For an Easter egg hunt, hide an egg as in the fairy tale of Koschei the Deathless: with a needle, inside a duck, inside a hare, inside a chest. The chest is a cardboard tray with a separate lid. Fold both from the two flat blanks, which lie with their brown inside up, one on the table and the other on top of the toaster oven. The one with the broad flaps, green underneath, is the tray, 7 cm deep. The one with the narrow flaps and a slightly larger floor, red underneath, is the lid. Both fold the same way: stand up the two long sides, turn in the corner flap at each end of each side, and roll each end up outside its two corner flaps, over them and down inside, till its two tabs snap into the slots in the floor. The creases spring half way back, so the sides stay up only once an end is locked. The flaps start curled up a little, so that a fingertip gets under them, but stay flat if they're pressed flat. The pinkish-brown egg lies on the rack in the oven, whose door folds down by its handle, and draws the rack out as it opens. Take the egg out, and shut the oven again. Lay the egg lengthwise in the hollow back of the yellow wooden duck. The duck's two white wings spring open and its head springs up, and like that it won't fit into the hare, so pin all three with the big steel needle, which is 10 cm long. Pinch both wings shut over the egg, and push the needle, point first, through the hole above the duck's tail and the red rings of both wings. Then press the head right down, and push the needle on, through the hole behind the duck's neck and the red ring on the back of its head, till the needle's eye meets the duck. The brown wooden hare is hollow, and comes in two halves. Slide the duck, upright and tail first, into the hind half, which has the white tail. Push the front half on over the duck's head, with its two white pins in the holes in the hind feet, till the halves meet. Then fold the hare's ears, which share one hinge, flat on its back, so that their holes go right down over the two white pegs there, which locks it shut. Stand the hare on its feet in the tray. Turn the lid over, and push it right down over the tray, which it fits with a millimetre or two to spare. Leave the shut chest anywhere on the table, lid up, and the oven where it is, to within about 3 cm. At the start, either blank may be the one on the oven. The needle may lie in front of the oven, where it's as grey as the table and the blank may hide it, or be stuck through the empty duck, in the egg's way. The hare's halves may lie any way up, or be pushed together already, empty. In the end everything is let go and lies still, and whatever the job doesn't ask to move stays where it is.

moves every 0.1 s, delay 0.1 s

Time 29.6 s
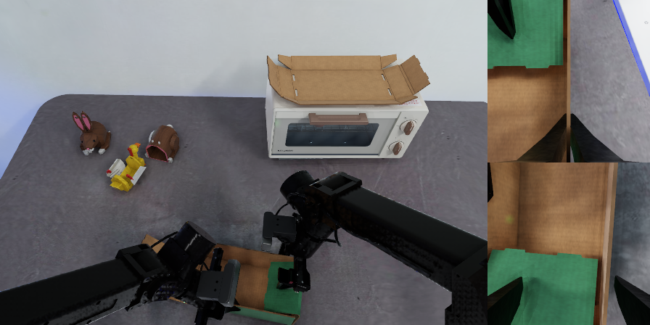C552 R523674312468593482513523596074 L502675295562578492481505402002

R509502500506507485500 L501502508505499501499
R510500501507513487500 L500502508505499501499
R511499502508516488500 L500502508505499501499
R511499502508518489504 L501502508505499501499
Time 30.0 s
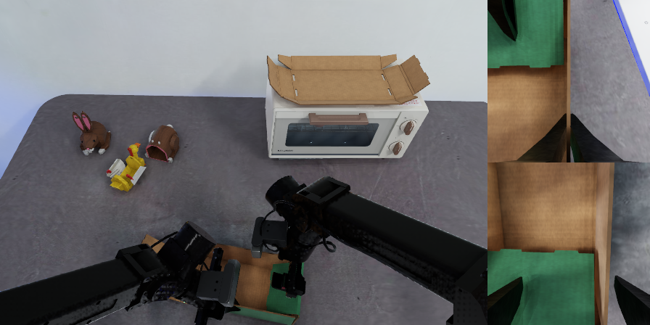C552 R525674312483598492524512596074 L502675295562578492481505402002

R511500502507519490500 L501502507505499501499
R510501500504521492500 L501502508505499501499
R510501498501522494500 L500502508505499501499
R510501497499522495500 L500502508505499501499
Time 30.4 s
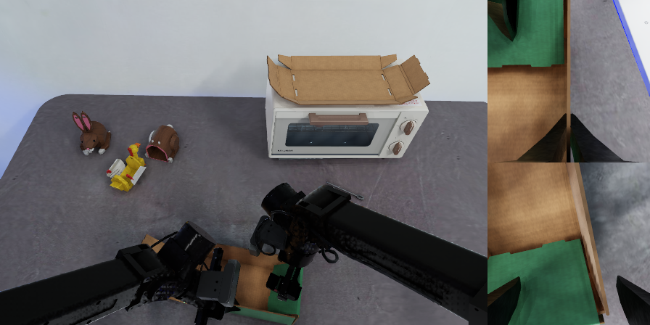C552 R527673312492600501546503589077 L502675295562578492481505402002

R509501496499522496500 L501502508505499501499
R509501495498523496500 L501502507505499501499
R509501494498523496500 L501502508505499501499
R509501494498523496500 L500502508505499501499
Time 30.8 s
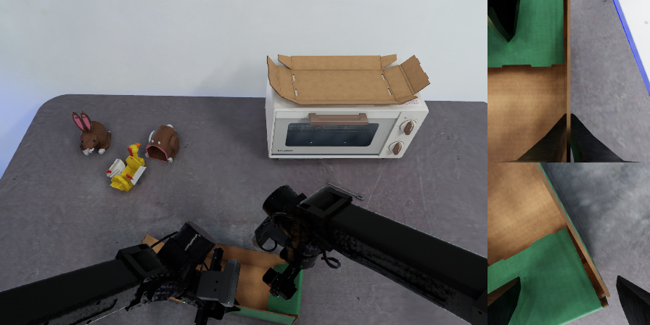C552 R530674311495600502567502574077 L502675295562578492481505402002

R508501494498523496500 L500502508505499501499
R507501493499523497495 L501502508505499501499
R505501492499522498495 L501502507505499501499
R504501491500522498492 L501502508505499501499
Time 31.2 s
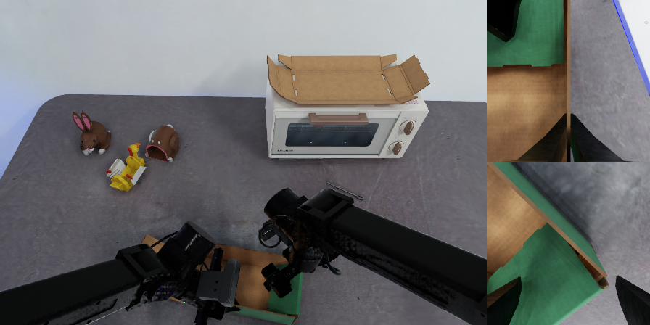C552 R531674310497600500585502553075 L502675295562578492481505402002

R504502491500523498494 L500502508505499501499
R503501491500523498492 L500502508505499501499
R503501491499523498495 L501502508505499501499
R502502492499523498487 L501502507505499501499
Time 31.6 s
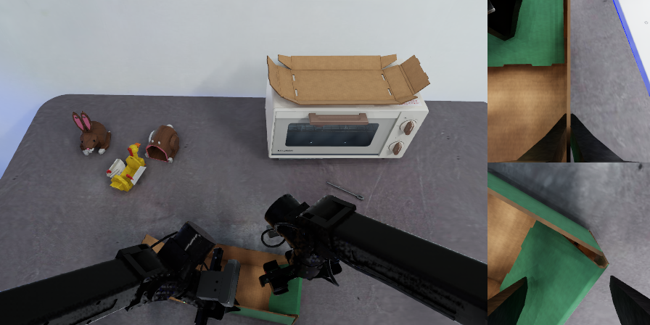C552 R531674307498600501596502529065 L502675295562578492481505402002

R500502492499523498489 L501502508505499501499
R498502493499522498482 L500502508505499501499
R498502494500523498487 L500502508505499501499
R498502494500523498480 L501502508505499501499
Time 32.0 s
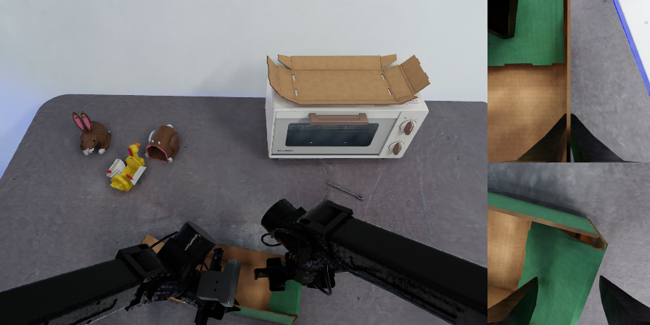C552 R530674305498600501600502503046 L502675295562578492481505402002

R498503494499522498486 L501502507505499501499
R502506495499514498479 L500502508505499501499
R503508496499507499484 L500502508505499501499
R502509496499503500490 L501502508505499501499
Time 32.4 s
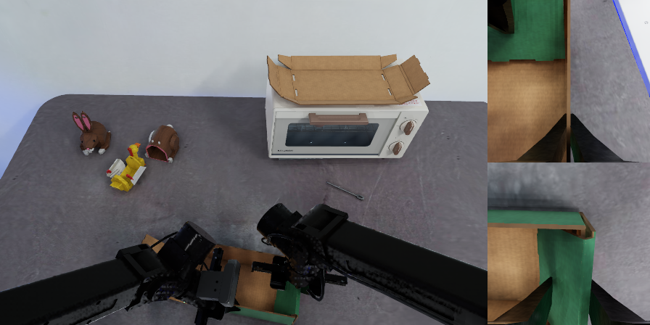C552 R529676304499600502598501482023 L502675295562578492481505402002

R501509496 L501502507505499501499
R501510496 L500502508505499501499
R502509496 L500502508505499501499
R501505497 L500502508505499501499
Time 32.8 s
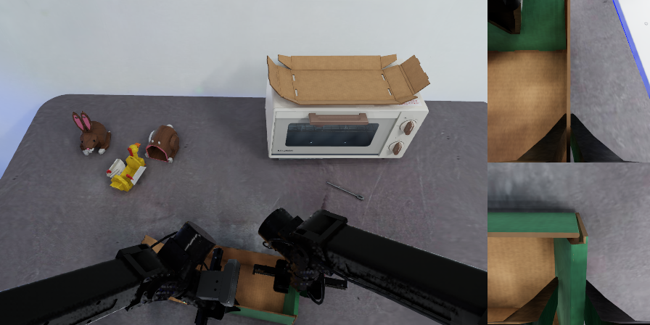C552 R529679304499600502598502481017 L502675295562578492481504402002

R501502497 L501502508505499501499
R501501497499501499483 L501502508505499501499
R501501498499500499483 L501502508505499501499
R499501498498500500490 L500502508506499502499
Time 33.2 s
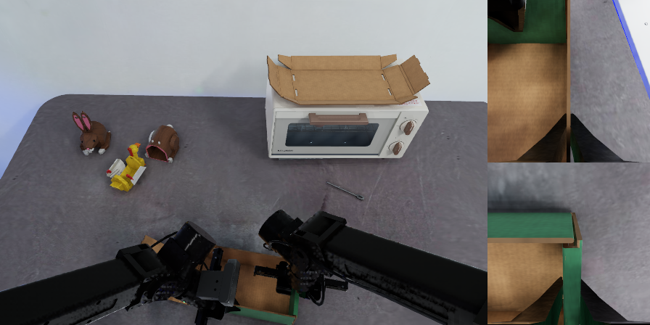C552 R530679304500600501598500480009 L502675295562578491481504402002

R498501498499501501492 L500502508506499502499
R498501498499501501492 L500502508506499502499
R499501499499501501492 L500502508506499502499
L500502508506499502499
L500502508506499502499
L500502509506499502499
L500502508506499502499
L500502508506500501499
L500502508506500501499
L500502508506499502499
L500502508506499502499
L500502508506499502499
L500502508506499502499
L500502508506500501499
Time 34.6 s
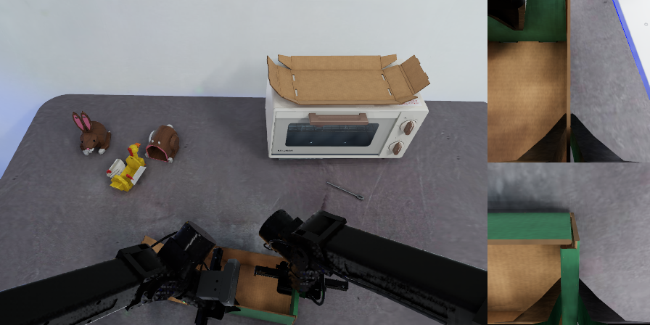C552 R530679304500600501598500480008 L502675295562578491482504402002

L500502508506500501499
L500502508506499502499
L500502508506499502521
L500502508506499502521
L503498509505500499514
R502499501501498499492 L508490511506501495500
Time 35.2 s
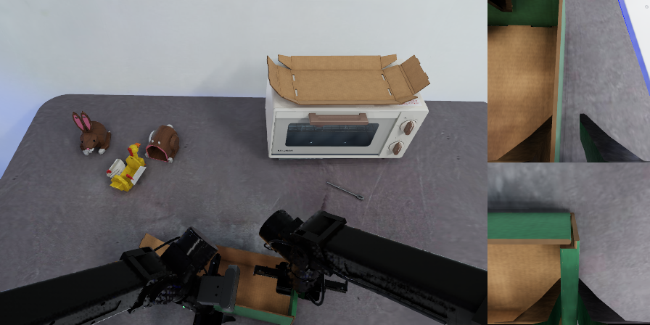C552 R530680303499600500598501478008 L500678294557582491482502402021

R502499501501498499492 L508491510506501496500
R502500501 L506493507504500497500
L503496504
L496483502
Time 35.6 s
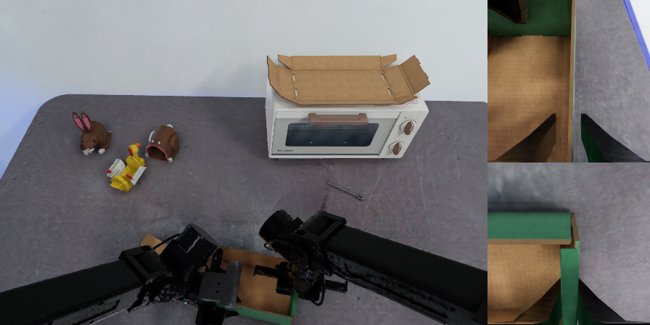C552 R530680303499600500598501478008 L501676296559580495482507402022

L491469502500500501500
L478472502499501505478
L466485499497501509478
L472495499498500507491
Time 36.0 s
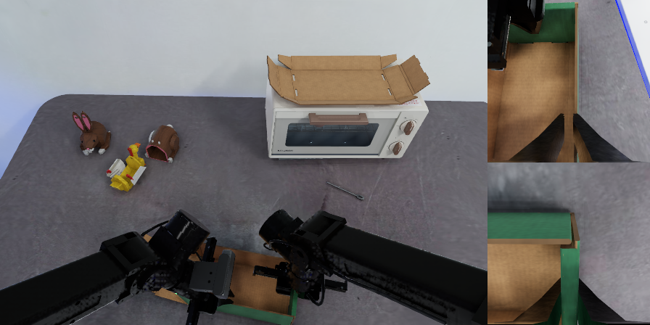C552 R530680303499600500598501479008 L497667298558582495482507402005

L474497498499501507500
L473497500499501508500
L472497501499501508500
L483498499499501505500
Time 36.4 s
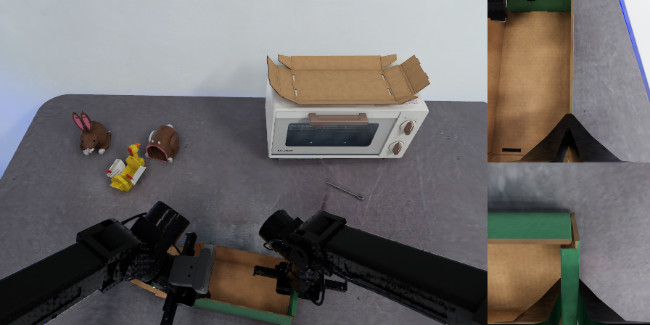C552 R530680303499600500598501479008 L486665299550586494481505402000

L486499498499501504500
L486498499499501504500
L486498500499500504500
L488498499499500503500
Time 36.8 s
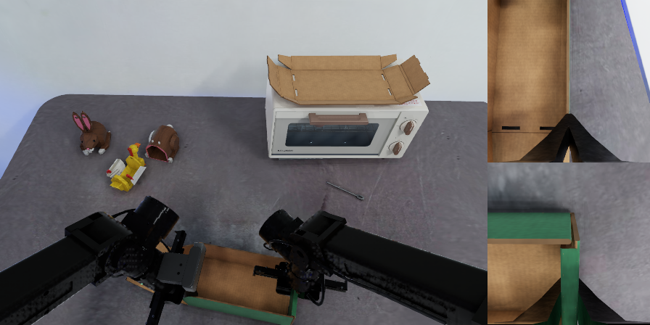C552 R530680303499600500598501479008 L481664299546589494480503402000

L489499499499500503500
L490499499499500503500
L491499499
L491498499499501503500
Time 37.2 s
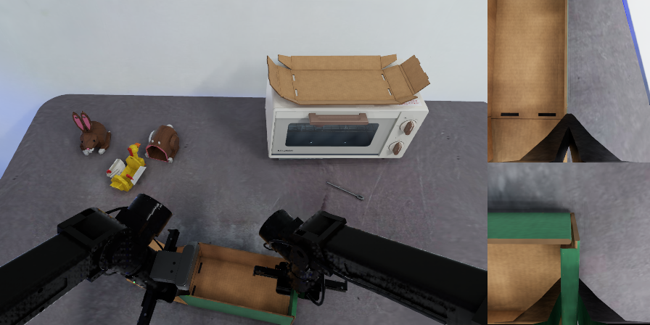C552 R530680303499600500598501479008 L477664299543590493480502402000

L493499499
L495500499
L497500498
L498500498
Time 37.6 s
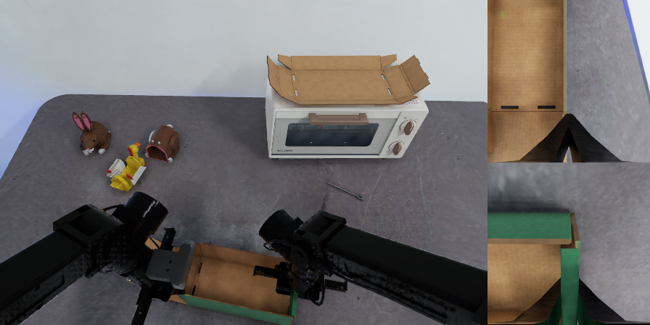C552 R530680303499600500598501479008 L476663299541591493479502402000

hold
hold
hold
hold
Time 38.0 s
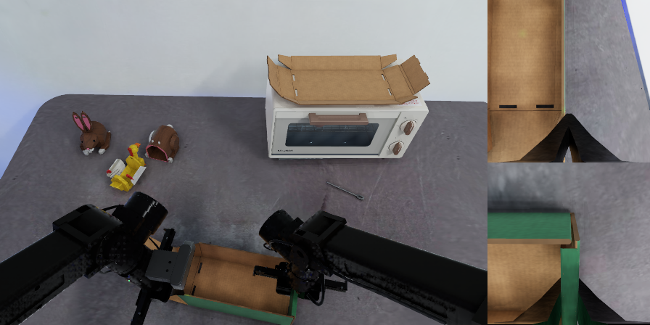C552 R530680303499600500598501479008 L475663299541591492479501402000

hold
hold
L486504502
L472508504
L478507500
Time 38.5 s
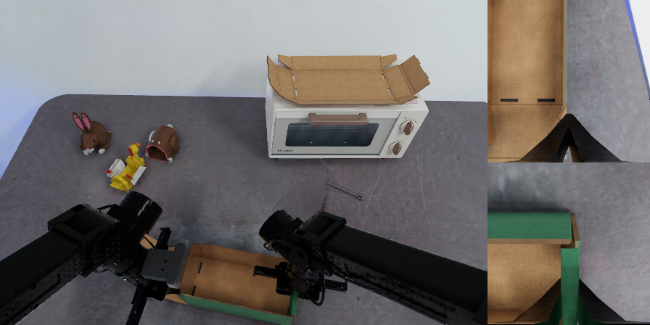C552 R530680303499600500598501479008 L472664300540591493480502402000

L491517498
L496529498
L501522507
L507507516
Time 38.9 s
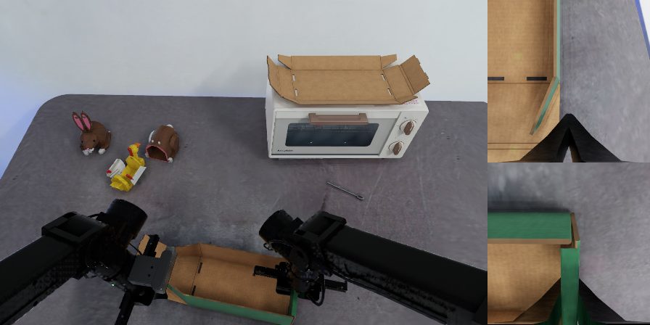C552 R530680303499600500598501479008 L466671300539592491480500402000

L511499520
L512498518
L515499513
L519499510
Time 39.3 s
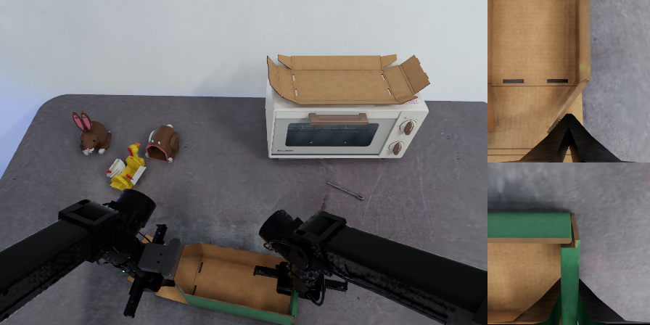C552 R530680303499600501598501479008 L469672306540591492479501402000

L512487516
L504476523
L500478530
L500488530
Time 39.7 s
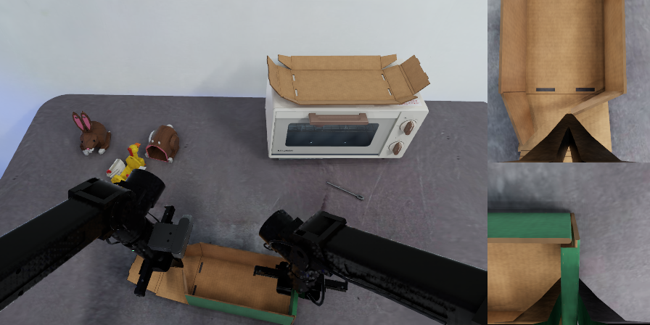C552 R530680303499600501598501479008 L473666315540591494480503402000

L500497518
L501500520
L502501527
L501501521
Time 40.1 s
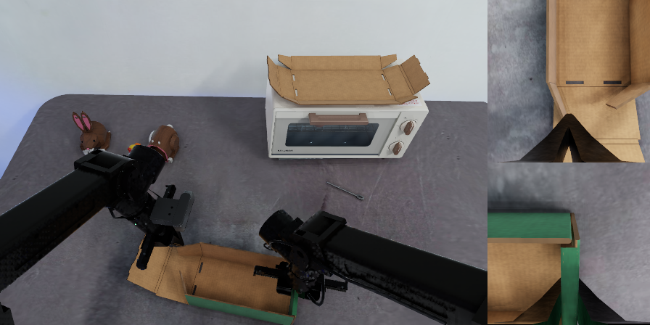C552 R530680303499600501598501479008 L473664326540591493480502402000

L501516509
L502530504
L502525503
L502510494
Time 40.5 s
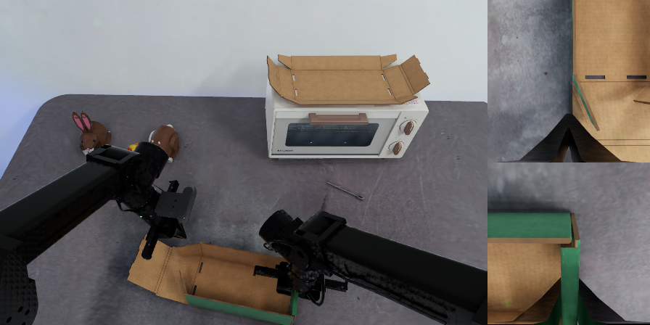C552 R530680303499600501598501479008 L472671330540591492479500402000

L502501485
L503500480
L504500480
L509501481
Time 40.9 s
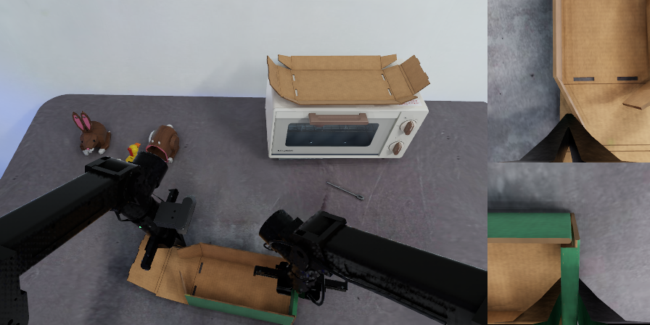C552 R530680303499600501598501480008 L473672325540591493479502402000

L513502481
L500488487498499497500
L484475493498499494500
L471477495497499491500
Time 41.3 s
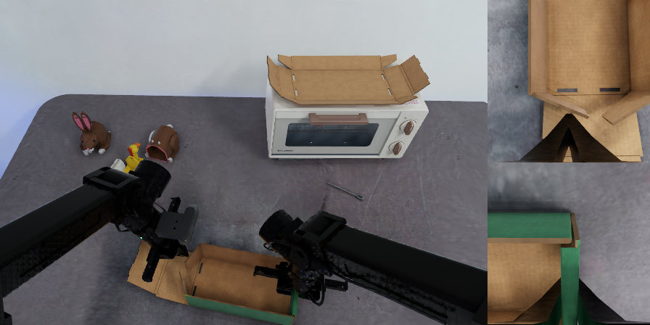C552 R530680303499600501598501480008 L473669320542591493480502402000

L468486495496501489500
L472493494496502490500
L473494493496502490500
L470495494496502488500
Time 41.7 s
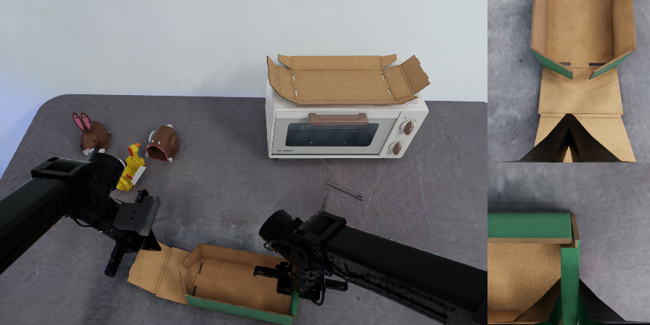C552 R530680303499600500598501480008 L461663320552585492481502402000

L472495495497502489500
L474501498497503487500
L473508501496503483500
L478509501497502486500
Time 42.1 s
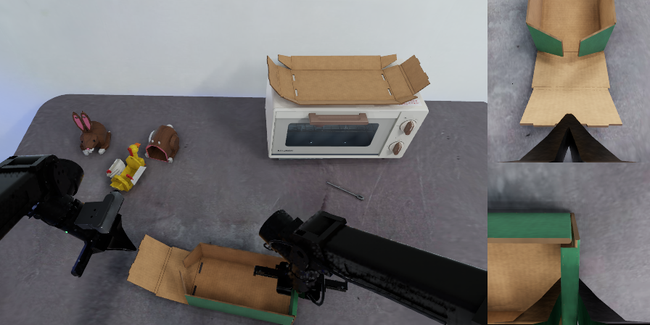C552 R530680303499600500598501480008 L448663320564576488481501402000

L494517498498502488500
L506527497498501488500
L507530497497500490500
L506527499499500492500
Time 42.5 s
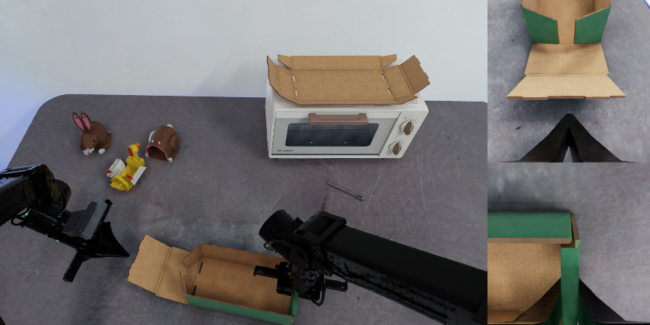C552 R530680303499600500598501480008 L445671320574566485479500402000

L507524499499500492500
L507523498498500493500
L506518497498500494500
L505512497499500496500
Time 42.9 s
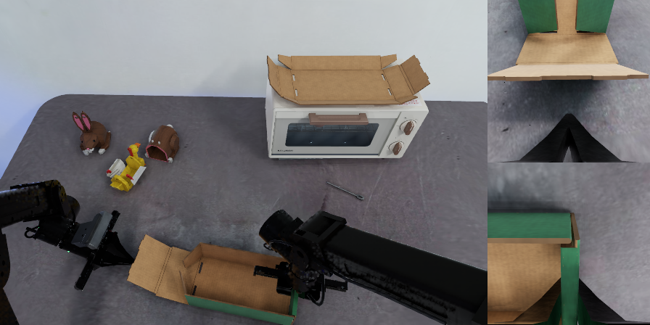C552 R530680303499600500598501480008 L447681320579559484479501402000

L504506497499499497500
L503502498
L507500497
L510500496
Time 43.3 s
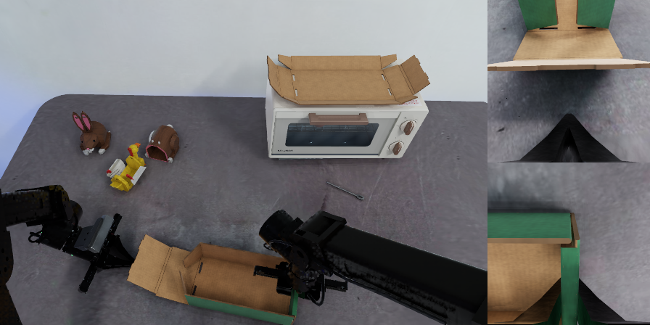C552 R530680303499600500598501480008 L447683320580558485479503402000

L512500495
L510500496
L510500496
L510500496
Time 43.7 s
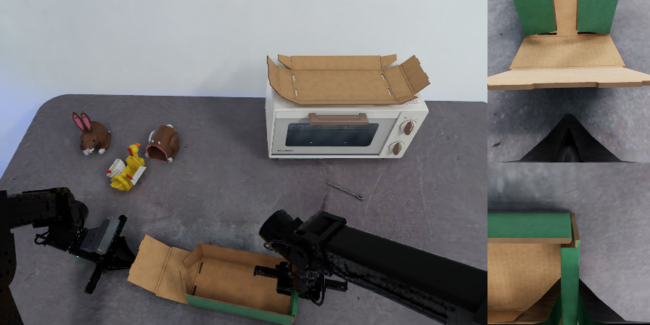C552 R530680303499600500598501480008 L451683319580558484479503402000

L509499496
L506499497
L503499497
L502500497
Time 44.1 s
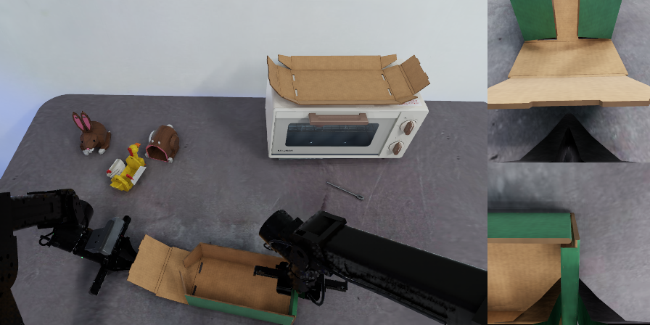C552 R530680303499600500598501480008 L453683319580558484479503402000

L502500497
L502500497
L502499497
L502499497
L502500498
hold
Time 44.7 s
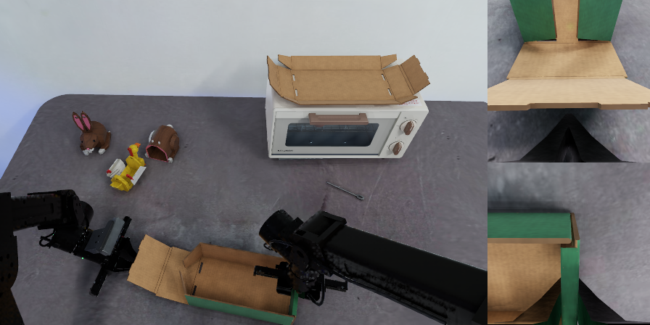C552 R530680303499600500598501480008 L453683319581557484480502402000

hold
hold
L511500497
L521501495
L525496497501500502500
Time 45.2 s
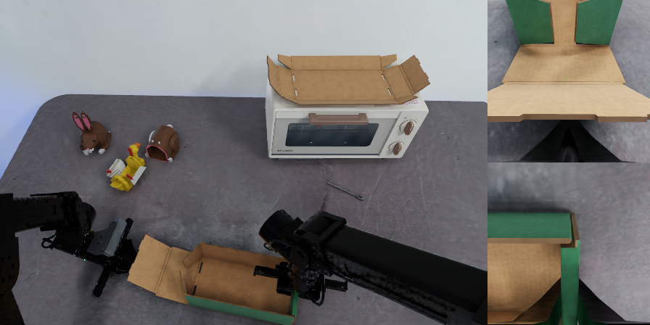C552 R530680303499600500598501480008 L456683317581556483480500402000

L523492499502499503500
L520486500502498507500
L518483500501497510500
L518482500499495515500
